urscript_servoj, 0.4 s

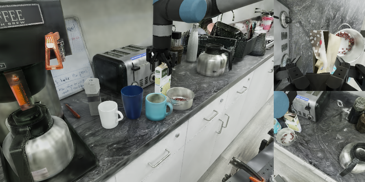R joints -174 -73 93 -110 -90 75, 577 194 144, 0 0 -100, -94 -35 0, 72. Camera 37 636 438, 75 -44 -49, -52 -85 -3
servoj([-3.0400, -1.2733, 1.6195, -1.9160, -1.5698, 1.3176])
rq_move(40)

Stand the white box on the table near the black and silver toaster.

servoj([-3.0411, -1.2735, 1.6214, -1.9162, -1.5699, 1.3167])
rq_move(52)
